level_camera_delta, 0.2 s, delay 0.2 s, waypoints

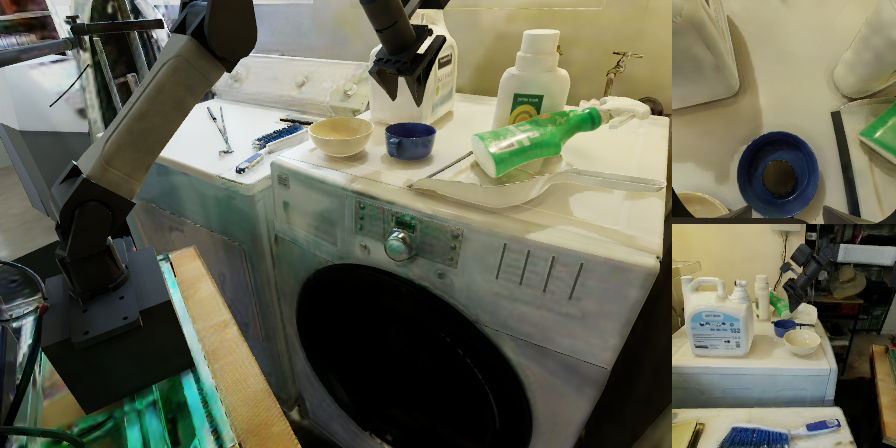R 123 204 757, 46 80 38, 64 -1 -77, 61. Camera 329, -3 54 84, 100 5 0

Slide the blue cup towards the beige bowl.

R499528507496500505499
